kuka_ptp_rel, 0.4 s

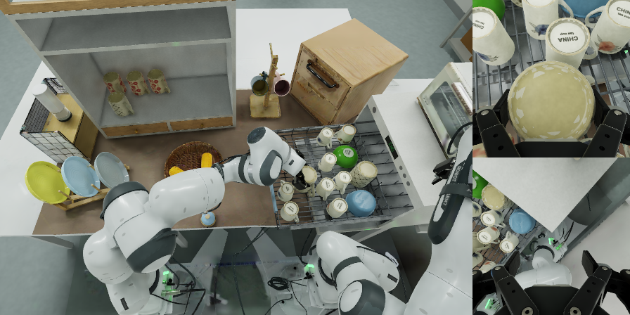R joints -34 -46 -10 -115 -9 69 4, 137 -585 431, -1 0 -100, -73 -68 1, 88. L joints -65 13 2 -107 -48 145 72, 316 -284 179, -9 -64 -76, -99 15 -1, 80. Camera -89 18 1090, 49 -2 -87, -5 -100 0

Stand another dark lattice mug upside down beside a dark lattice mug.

R: GRIP(88.0)
L: PTP_REL {A1 0.04, A2 -1.45, A3 0.39, A4 1.58, A5 2.72, A6 -2.45, A7 -3.20}
L: GRIP(39.4)
